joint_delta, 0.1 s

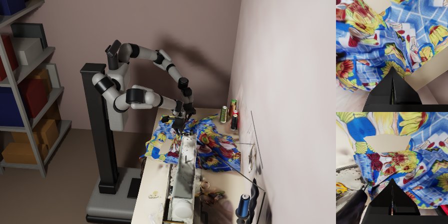R joints 43 150 63 -124 13 -24 -53, 387 -127 108, 0 0 -100, 25 97 0, 0. L joints -61 34 -70 -99 -27 -4 -77, 431 32 110, 0 0 -100, -50 86 0, 0. Camera 472 -1535 1235, -9 82 -56, 99 11 0

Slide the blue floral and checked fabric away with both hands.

R500500499501500500502500 L502500499502498499503500
